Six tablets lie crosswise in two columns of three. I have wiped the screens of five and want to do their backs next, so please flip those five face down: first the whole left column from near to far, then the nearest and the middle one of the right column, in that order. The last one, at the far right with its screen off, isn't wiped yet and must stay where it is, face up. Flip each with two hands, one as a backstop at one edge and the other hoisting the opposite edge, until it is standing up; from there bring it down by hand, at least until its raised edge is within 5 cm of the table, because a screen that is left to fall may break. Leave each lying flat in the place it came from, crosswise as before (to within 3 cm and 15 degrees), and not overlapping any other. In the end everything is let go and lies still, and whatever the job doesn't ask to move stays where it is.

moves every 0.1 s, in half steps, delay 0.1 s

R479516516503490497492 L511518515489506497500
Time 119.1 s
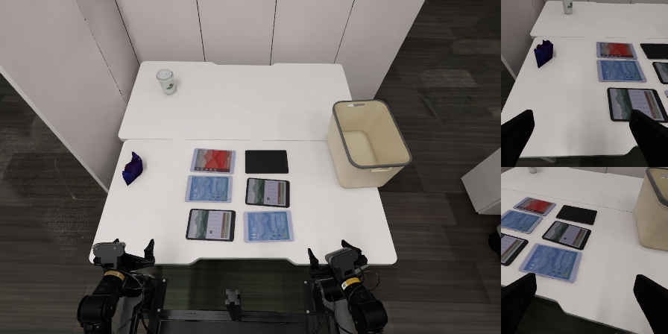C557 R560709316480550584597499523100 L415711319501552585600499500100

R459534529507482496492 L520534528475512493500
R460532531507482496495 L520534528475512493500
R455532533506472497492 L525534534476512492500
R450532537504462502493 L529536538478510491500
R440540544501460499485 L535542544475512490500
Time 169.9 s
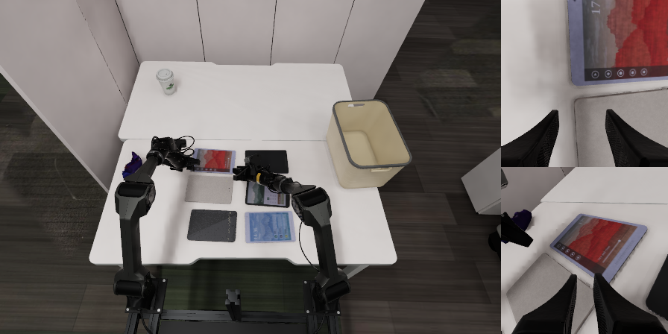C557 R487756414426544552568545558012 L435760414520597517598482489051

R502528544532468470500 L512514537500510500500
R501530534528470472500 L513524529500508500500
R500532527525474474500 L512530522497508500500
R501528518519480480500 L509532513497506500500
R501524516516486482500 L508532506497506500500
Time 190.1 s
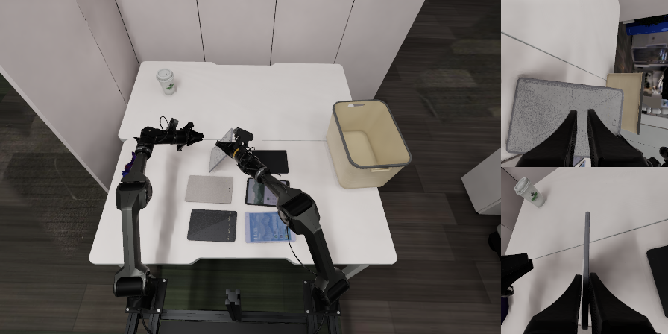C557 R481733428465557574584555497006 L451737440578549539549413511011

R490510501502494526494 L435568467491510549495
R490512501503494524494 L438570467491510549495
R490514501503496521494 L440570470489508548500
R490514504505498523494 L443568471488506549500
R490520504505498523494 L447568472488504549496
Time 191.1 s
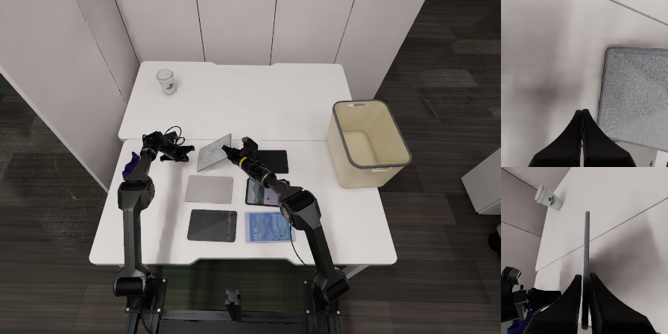C557 R479744429447542574561579499006 L432765429534591524592463509000

R497540497502500523514 L514538501503506536500
R498530491499500517511 L513534499500502527500
R493522493499500511528 L503528500499498517500
R489510502501498513520 L494520503501496510500
R484506506504496513530 L491508505503498506500
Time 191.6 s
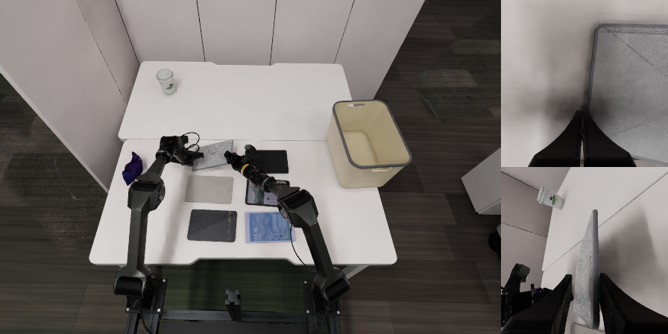C557 R478752428443537574552585497031 L435772428516596523598483505000

R484506506502496511520 L491504505
R481508503504494502531 L494504503
R479508503505494493522 L496504501
R479510503506492483527 L496506501
R477514499505492476517 L496504501
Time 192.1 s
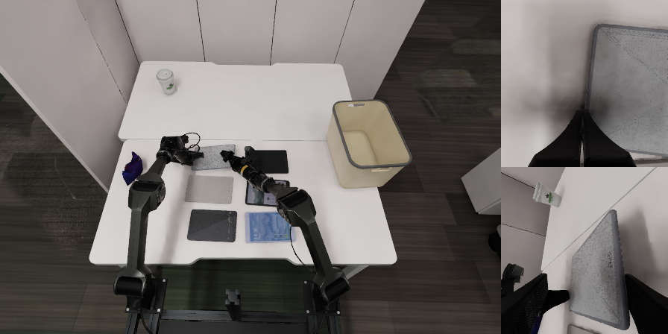C557 R477757429443538573552586496080 L435772429515596524599484505000

R486510497505492479510 L496504501
R494504497503494486500 L497504500
R514498501506494495500 L497504500
R530492503506496497500 L499504499
R525490501506496500500 L499504499
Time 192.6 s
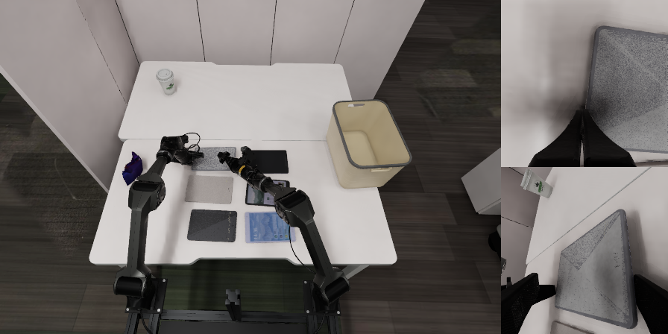C557 R477760428445545570561579497094 L435772429514596525599484506000

R529484506506498503500 L497502497
R525480507507498505500 L497500497
R524488502 L497500497
R521500500 L497500497
R520490498 L492490497
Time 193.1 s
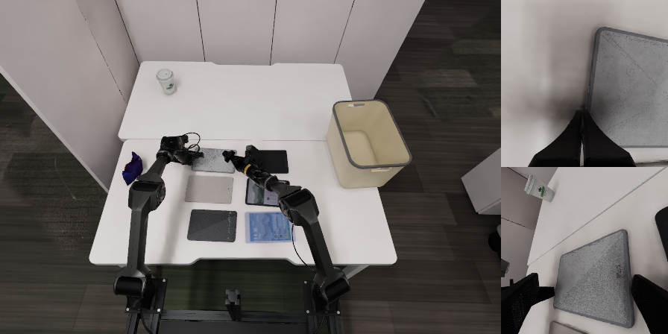C557 R482758429444543571561579500094 L435772430514596525599484506000

R521478500 L486480497
R516478499 L486482497
R508486500 L490484495
R504500499 L492482497
R503506497 L493482498
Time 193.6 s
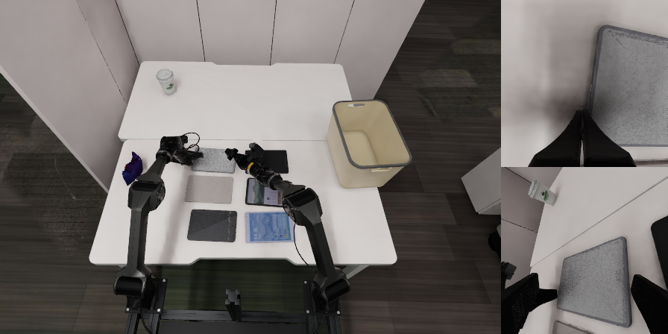C557 R485754430444542571560580500094 L434772429514596525599484506000

R503506497 L494482500
R503506497 L494482500
R503504497 L494486500
L499488501
L500492503
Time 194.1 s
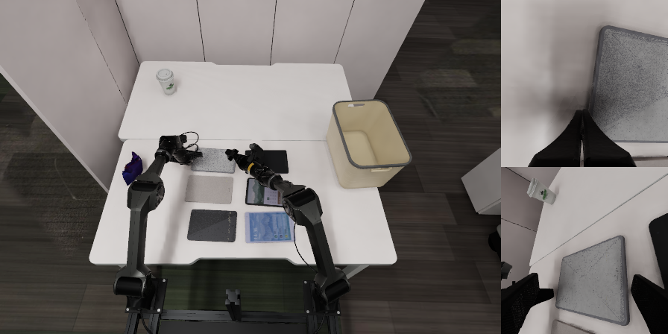C557 R485755429444543571560580500094 L433771429514596524599484506000

hold
hold
hold
hold
hold
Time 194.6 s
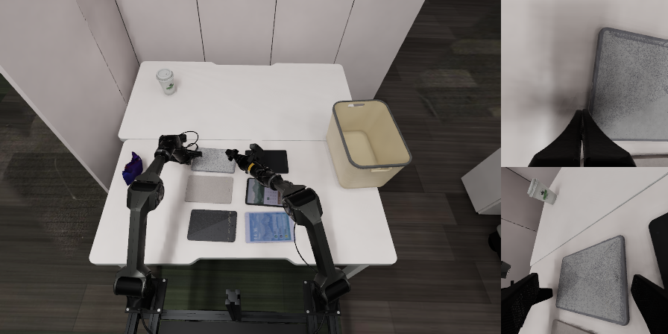C557 R485755429444542571560580500094 L433770429514596524599484506000

hold
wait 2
R513502485496502484500 L512494484509504510500
R527504470493504471500 L525484469517510522500
R539506454488504460500 L540478455526516525500
R544508444485504457500 L557474453532522523500
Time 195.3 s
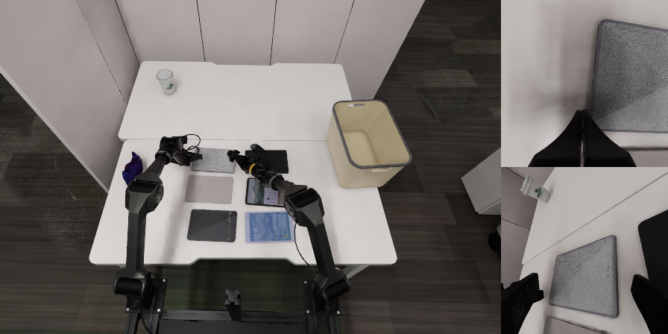C557 R489755427448548571567574498094 L434768425508596528600491502000

R544512433483500458500 L563482448532524514500
R546514428482496462500 L562490443529526508500
R541514438484496468500 L555494450524522505500
R542514437486494470500 L556496449522526504514
R544514433486492470500 L559496443524530502505
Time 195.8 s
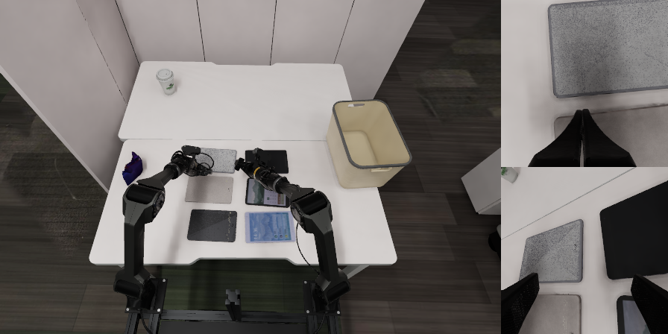C557 R499755415463566565583555492094 L445765414505590543598503483002

R535512441488492473500 L553496451520526501500
R538512441487494477500 L556498449517524495500
R541512435484496479500 L559496443516524491505
R543512434484496479500 L558498442515522489505
R547514433481498479495 L562498438513526491505
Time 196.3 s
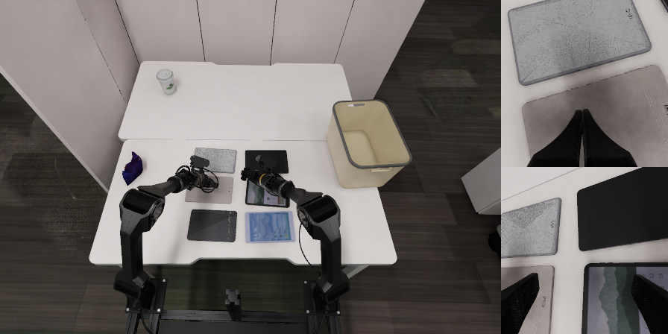C557 R508756403471576558591540493094 L455764403514584552594506466001

R548514431481496479495 L565498435513528491505
R545514437482496481500 L559496440513526491505
R545514434481496482500 L559496440513526491500
R550514433478494482500 L561496436513528491500
R545514443480494484500 L554498443512524492500
